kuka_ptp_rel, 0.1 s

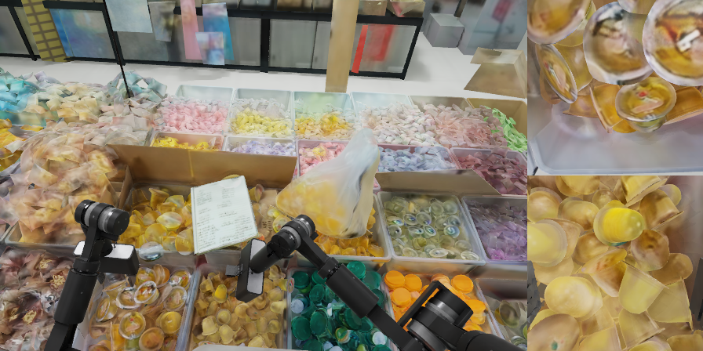R joints -47 100 43 -69 34 80 -41, 504 101 99, 16 41 -90, 99 -2 17, 64. L joints -111 -90 104 -109 -6 130 -15, 483 430 114, 0 1 -100, -3 -100 -1, 80. Camera -20 24 1006, 73 2 -68, 5 -100 3

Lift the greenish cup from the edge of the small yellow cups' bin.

R: PTP_REL {A1 -0.01, A2 -5.24, A3 0.44, A4 -5.22, A5 -0.63, A6 5.23, A7 4.46}
R: GRIP(63.0)
